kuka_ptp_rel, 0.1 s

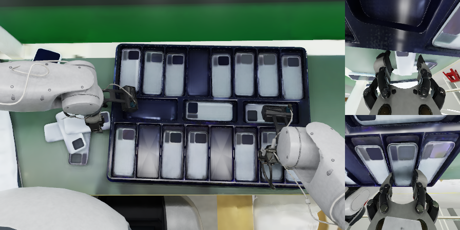R joints -9 10 -21 -117 -3 22 53, 200 -442 57, -1 0 -100, -4 -100 0, 52. L joints 5 -80 26 -84 9 -2 -65, 313 42 24, -9 9 -99, -98 -18 7, 65. Camera 151 -196 900, 19 3 -98, 0 -100 -3

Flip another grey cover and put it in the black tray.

R: PTP_REL {A1 0.00, A2 -0.01, A3 -0.09, A4 0.11, A5 0.16, A6 -0.01, A7 -0.13}
R: GRIP(40.8)
L: PTP_REL {A1 0.13, A2 -0.04, A3 0.08, A4 0.08, A5 0.08, A6 0.03, A7 0.10}
L: GRIP(65.9)
